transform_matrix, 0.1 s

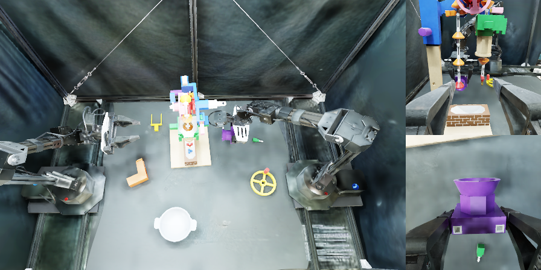R 205 -156 70, -1 23 -97, 100 -3 -2, 56. L 148 205 243, 3 -98 19, -100 -2 5, 48. Camera -251 -6 1043, 43 -2 -90, -2 -100 2
right matrix: 0.038 0.999 -0.012 0.205 0.972 -0.034 0.231 -0.156 0.231 -0.020 -0.973 0.070; gripper: 0.056
left matrix: 0.046 -0.998 0.034 0.148 0.187 -0.025 -0.982 0.205 0.981 0.051 0.186 0.243; gripper: 0.048

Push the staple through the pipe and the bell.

right matrix: 0.041 0.999 0.007 0.209 0.967 -0.042 0.250 -0.152 0.250 -0.004 -0.968 0.080; gripper: 0.044
left matrix: 0.045 -0.998 0.034 0.148 0.187 -0.025 -0.982 0.205 0.981 0.051 0.185 0.243
